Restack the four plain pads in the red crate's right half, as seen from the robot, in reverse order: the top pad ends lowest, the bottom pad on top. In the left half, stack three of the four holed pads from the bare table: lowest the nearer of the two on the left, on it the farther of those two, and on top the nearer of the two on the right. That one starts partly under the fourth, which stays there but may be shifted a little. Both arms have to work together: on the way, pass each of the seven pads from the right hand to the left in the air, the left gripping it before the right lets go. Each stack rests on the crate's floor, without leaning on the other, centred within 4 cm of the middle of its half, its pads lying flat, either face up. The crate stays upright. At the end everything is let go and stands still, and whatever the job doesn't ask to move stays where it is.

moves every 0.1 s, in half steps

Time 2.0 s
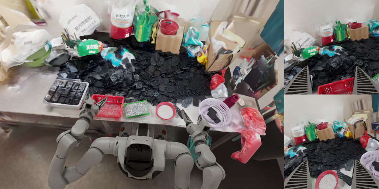C557 R586732367506536593595528483119e576756237 L423729400508535593595526482119e388740260

R501514513498496500460
R504528526494494499460
R504542542492490498469
R503556552490488498493
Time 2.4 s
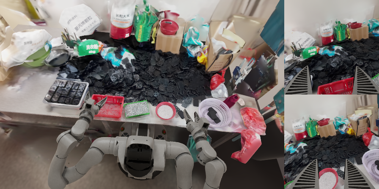C557 R586740374501540591596526487070e582757240 L423729400508535593595526482119e388740260

R504560557491486496500
R503562561491486494500
R502568565491488494500
R502574566491488494500e539516551
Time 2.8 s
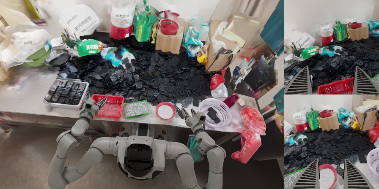C557 R587755386495547588597522494068e592761250 L423729400508535593595526482119e388740260

R501578570494486492500e530518551
R497582576493486494500
R498590580491486494500
R501598585490484489500
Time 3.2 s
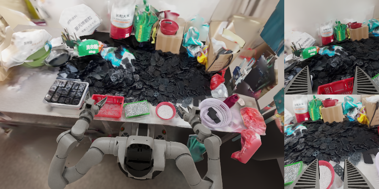C557 R587775402489553584598517502068e598764263 L423729400508535593595526482119e388740260

R506604584486480488500e566476564
R510604583483476487500e587450572
R516598574477474484500
R522582569476474481500
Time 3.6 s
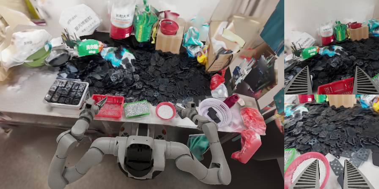C557 R587798416480567572598511518068e612757278 L423729400508535593595526482119e388740260

R527566563476476481500
R531554557476478481500
R530536551480480481500e548414605
R531516547485484484500
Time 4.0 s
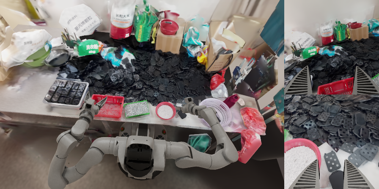C557 R590815422477582553595505532068e623743299 L423729400508535593595526482119e388740260

R524504543489486487500
R526492544493488486500
R519488538493486488500e487524569
R509492531492484492500e479532567
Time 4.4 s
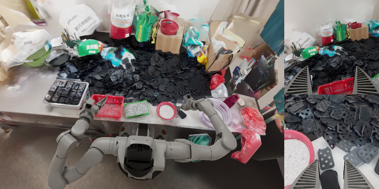C557 R594819426480588544591500541068e624739312 L423729400508535593595526482119e388740260

R496504516489482493500
R500508506488478491500
R504506499488474491500
R504504493490474491500
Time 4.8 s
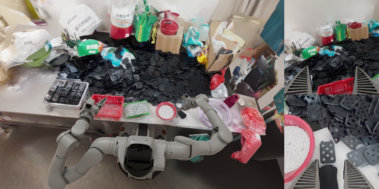C557 R595825423480594528582500557068e622740322 L423729400508535593595526482119e388740260

R500502498494480492500
R498504501497486495500
R495500505500492500500
R497498505
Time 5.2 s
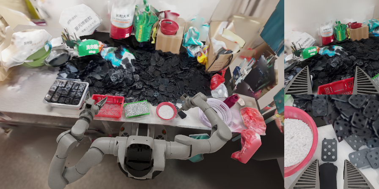C557 R595826422481595524577499564068e622739324 L423729400508535593595526482119e388740260

hold
hold
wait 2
R495510503500500500493
R489520503500500500493
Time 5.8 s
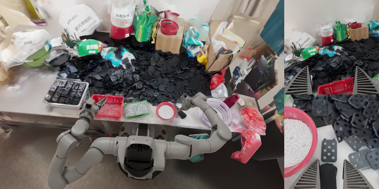C557 R595827423480595524577500564064e621740324 L423729400508535593595526482119e388740260

R484532504
R483542504
R485536502
R487526501500502500500
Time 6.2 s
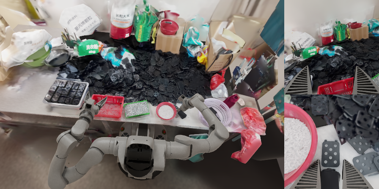C557 R592833424481595525577499564061e619743326 L423729400508535593595526482119e388740260

R494518500
R494512499
R496506499
R499504498
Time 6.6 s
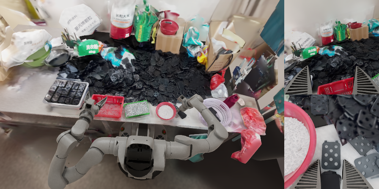C557 R591835424481595525577499564061e618745326 L423729400508535593595526482119e388740260

hold
R501502496
hold
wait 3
R500500500500500500495
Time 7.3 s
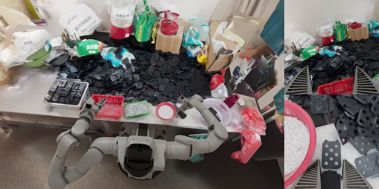C557 R591835424481595525577499563060e618745326 L423729400508535593595526482119e388740260

R500500500500500500495
R500500500500500500494
R500500500500500500494
R500500500500500500494
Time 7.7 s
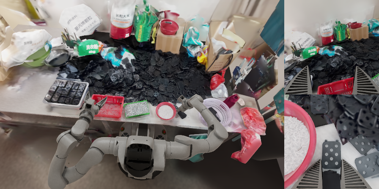C557 R591835424481595525577499563051e618745326 L423729400508535593595526482119e388740260

R500500500500500500494
R500500500500500500495
R504490499500500500495 L513508505496504493460
R507480498500500500507 L528516511493508488460
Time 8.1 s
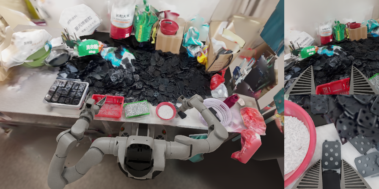C557 R591834424481595524577499563050e619744326 L425731401511536593595523480087e387738261

R511456499499502506500 L557532521484516473474
R514438501497502512500 L581544529477522461500e461442523
R505424514494506523500 L594550534472526456500e455440540
R488418524493508537500 L596558535470526455500
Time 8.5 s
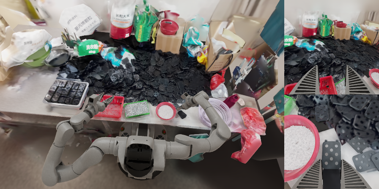C557 R591823423469593520578513561050e620740327 L443741406538544581592490463073e380730268

R469422523495506544500 L598556537472526454500
R455428515497504545500 L598550537474524454500
R444440500497502545500 L594542536476522457500
R438444493499502545500 L590540535478520457500
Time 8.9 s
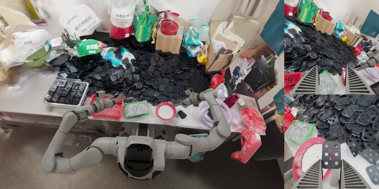C557 R580808424441578519571540558050e620738329 L465753412566541563574452453073e373727285

R431454480496502547500 L580540533479518460500
R429462470495502546500 L575538531481516462500
R426464465493504544500 L565536529484514467500
R423466460491506543500 L557534527485514471500
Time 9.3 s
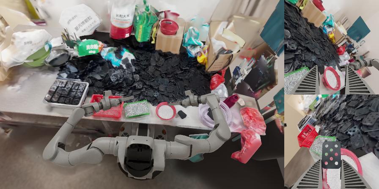C557 R566799420420558518557561555050e620741326 L480762415582530549554429454073e371725299

R428472459485508542500 L547528524486514476500
R427476461484510539500 L542520523489512479500
R428474467480512538500 L534514521490510481500e509498570
R430482466474512537500 L528508521491510485500e512522559
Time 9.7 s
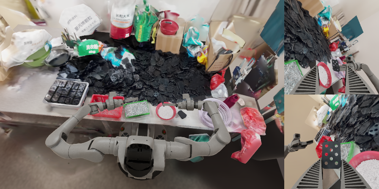C557 R548789413407531521537583542050e620746319 L491772417591521536535415461073e373723318

R430482476471514534500 L529490526494510484500
R429484480471514532500e480546472 L528488528494508484500
R423490485470512529500e473552477 L530492526492510483500e524574545
R414504480467510531500 L534498521488514482500e532580552
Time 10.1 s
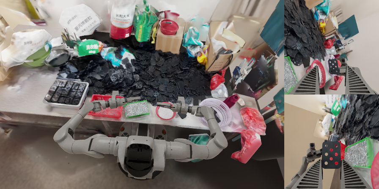C557 R534784411405513526519596520050e616754314 L497775419595514527523408467073e377733328

R421500492473508526500 L537506518480518481500
R428502500476508523500 L534510519478520482500
R439502505481506518500 L530510520475520483500
R451504506486504515500 L527510517473520485500
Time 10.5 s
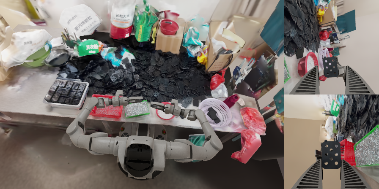C557 R522784411405505530506600505050e612761312 L503780420599507513510402481073e385743342

R468500511491502510500 L528512513474518487500
R481502510494502507500 L528514511474518487500
R492498508 L548508508482512491500
R497502505 L567492511491504494500e539496543
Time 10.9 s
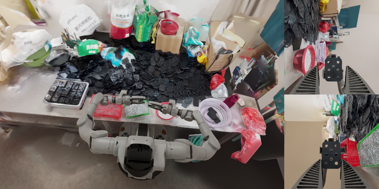C557 R517784412405501530501600500050e609763313 L509785421600501501501400498073e398746357

R499502504 L555494502e520492526
R501502504e508492502 L532494510
R501502504e508490502 L515490506
R504494507 L508496500
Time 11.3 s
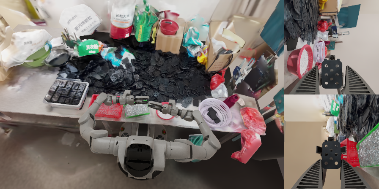C557 R517784412405501531501600500050e610763313 L517785421600500500500400500073e400745360

hold
hold
hold
hold
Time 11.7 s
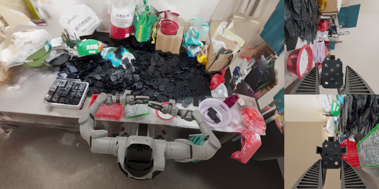C557 R517784413405501531501600500050e610762313 L518785421600500500500400500073e401745360

hold
hold
L500500500500500500495
L500500500500500500495
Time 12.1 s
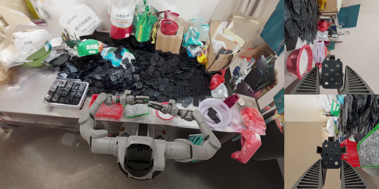C557 R517784413405501531501600500050e610762313 L518784421600500500500400500070e401745360

L500500500500500500494
L500500500500500500494e499490506
L500500500500500500494e499490506
L497492505502500500494
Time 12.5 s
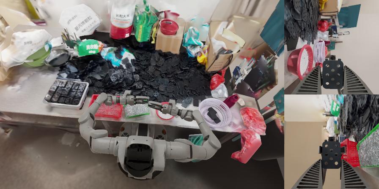C557 R517784412405501531501600500050e610762313 L518785421600500500500400500060e401744361

L500496500500500500494
L501502496500502500494
L499500496500502500494
L500500500500500500494
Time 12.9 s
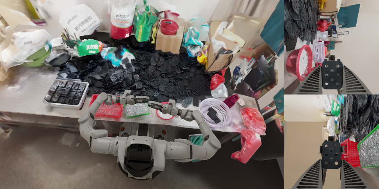C557 R517784412405500531500600500050e610762313 L518784421600499500499400499054e401744361

L500502498500500500495
L500502498500500500495
L500502500500500500507
R500502500498500500518
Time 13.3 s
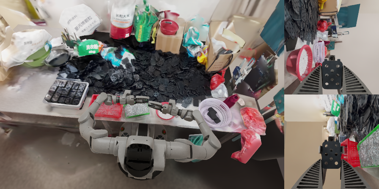C557 R517784413405501531501600500053e610762313 L518784421600500500500400499054e401744361

R500502500498500500518
R500500500500500500512
hold
hold
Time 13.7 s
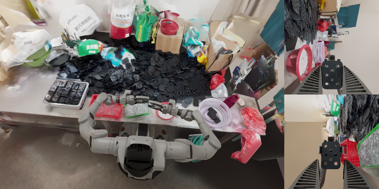C557 R517784413405501531501600500067e610762314 L518784421600499500499400499054e400743361

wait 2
R508504508504498493500 L497490487502504507500
R516508517507498487500 L494478476505510512500
R526512535513494474500 L502462469511518523500
R530516551520490464500 L515460467513522536500
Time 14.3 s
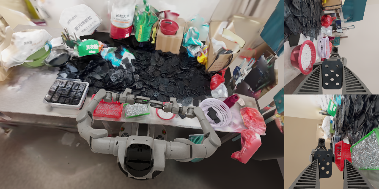C557 R520787416405509529511599505067e611761317 L518782417599510493510401496054e398739362

R533508566522486462500 L516468479514522541500e499410543
R530504568521484464500 L512480495514520543500e515400553
R531496566521484464500 L501480519516514543500
R530492561521482466500 L500486525514512543500
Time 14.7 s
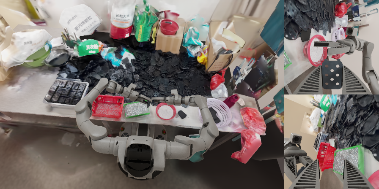C557 R528794428409536521540588523067e608753336 L519782414587545481543411485054e402720372

R534492554519480468500e492436580 L490502531512510544500
R536486553517482467500e492430574 L484506539513508547500
R549478560519482466500 L461518550513504553500
R545484549515480465500 L443526562515500555500
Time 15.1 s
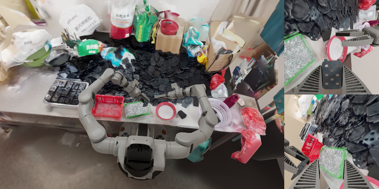C557 R536797435417555513555575536067e606742349 L513788419567572480568430479054e411705380

R551484542515478458500 L417528566516494551500
R557484537514476454500 L400530561517488546500e511434497
R561484534512476452500 L384530549516486535500e472450481
R562484532512476452500 L380518542516484527500
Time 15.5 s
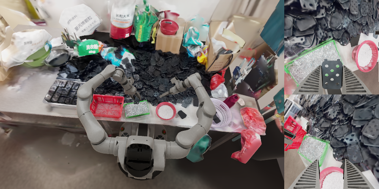C557 R552799441442582505570547554067e602728360 L489798431538592494590462479054e412693379

R561490530513476450500e488426530 L367522530515482522500
R561496528515476450500e492430523 L363518519514484518500
R561490534517472451500 L361516512513486516500
R565502527515470450500 L360512508513486514500
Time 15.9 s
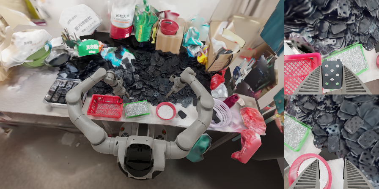C557 R568802445476597504571515569067e600717365 L461802435525597507596476485054e398691370

R563516522512466453500 L359510501511488513500
R569528522510464453500 L358508497509490515500
R573542523506458460500 L360508491506492516500
R575552521502452468500e502492499 L361508487504494517500
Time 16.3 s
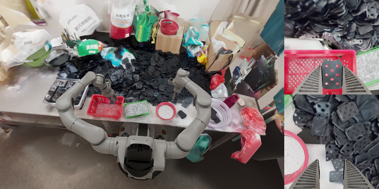C557 R585810448506600507550491586067e598715366 L432804434513598514599488490054e388692359

R571558514495456480500e500500498 L369508481500498516500
R563550520492458492500 L376506477497498514500
R549550510488468499500 L398502478495498511500
R536554497487476503500 L416502481496500509500
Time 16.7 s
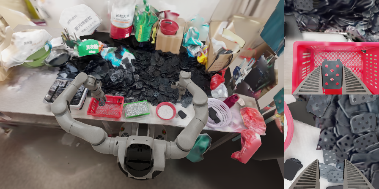C557 R598820451510599503526494596067e597718366 L409805430503599512600498491054e384692354

R520544495489484503500 L445500488
R512534495491490504500 L464502489497498503500e498486493
R500520498496494501500 L482504491e500486498
R496510499e498496501 L497486512
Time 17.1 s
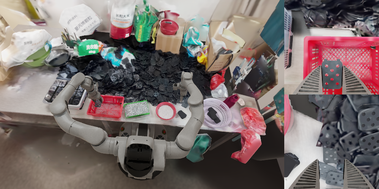C557 R601826449509600498520500598067e592723368 L402806428501600510600500491054e383691353

R494504499e504492501 L502492509
R492494508
R492498506
R497498503
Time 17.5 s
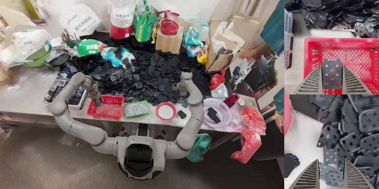C557 R600826450509600499520500598067e592722368 L402805428501599510600500491054e383690352

hold
hold
hold
hold
R502512500 L500522500498500500500
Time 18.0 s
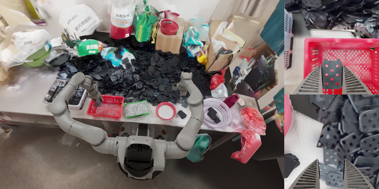C557 R600826450509600499519499598067e592723368 L402806429501599510600500491054e384691354

R502522499 L498542500494500500500
R499538498 L497580495485502500500
R499546498 L500606494483502502500
R497538497 L503610488485502500500
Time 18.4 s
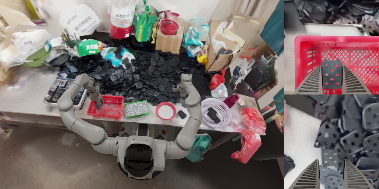C557 R602832450510600499520499598067e590727368 L401821429501600503600500491054e389696362

R495528497e494512500 L504600491492500500500
R494518499 L504574493
R495506505 L502550492
R495502503 L500526494
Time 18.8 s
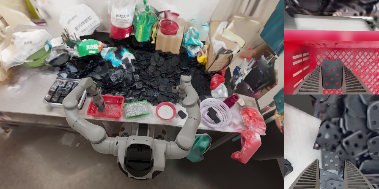C557 R601835450509600499520499598067e588728369 L402834429501600500600499491054e393701366

R498504501 L497512495
R498504500 L499504498
R497504497e505500497 L499502496
R495502497 L499502496
